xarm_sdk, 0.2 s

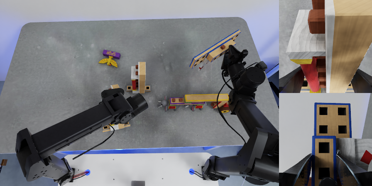R 463 -381 252, 100 7 0, 0 0 -100, 31. L 244 93 137, 39 25 -89, 25 -95 -16, 61. Camera 5 -8 847, 41 0 -91, -1 -100 0
right.set_servo_cartesian([463.3, -380.7, 251.7, -89.8, -0.2, -86.1])
right.set_gripper_position(300)
left.set_servo_cartesian([243.9, 92.5, 137.4, -169.6, -25.7, 10.0])
left.set_gripper_position(588)

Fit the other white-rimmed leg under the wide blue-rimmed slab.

right.set_servo_cartesian([463.3, -381.0, 251.6, -89.8, -0.2, -86.1])
right.set_gripper_position(0)
left.set_servo_cartesian([237.2, 70.7, 154.1, -170.8, -37.8, 5.6])
left.set_gripper_position(192)
